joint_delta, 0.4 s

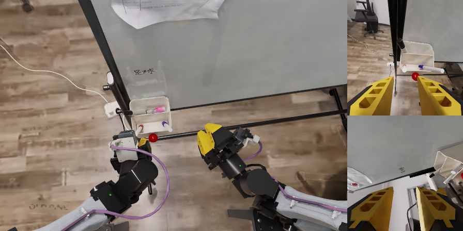R joints 56 70 9 64 25 109, 242 -81 1136, 86 50 5, -13 32 -94, 40. L joints -56 76 27 5 -40 -44, 257 116 1027, 84 -9 -54, 0 -99 16, 40. Camera 61 23 1914, 29 -3 -96, -11 -99 0

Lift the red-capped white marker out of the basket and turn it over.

R500500500500500500501 L505560484566493502499
